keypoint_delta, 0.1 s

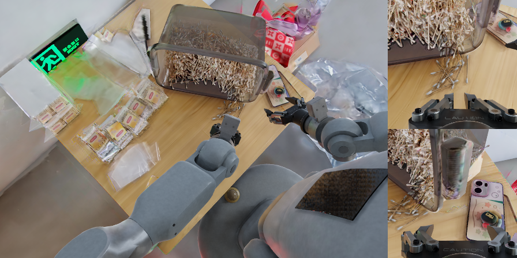R 278 924 336, -31 75 58, 88 0 47, 85. L 116 926 259, 21 83 51, 93 -1 -37, 18. Camera 994, 0 97 26, 100 0 0

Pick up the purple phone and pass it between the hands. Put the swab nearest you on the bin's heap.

R512507507494496510517496507 L512508505499501498508500497
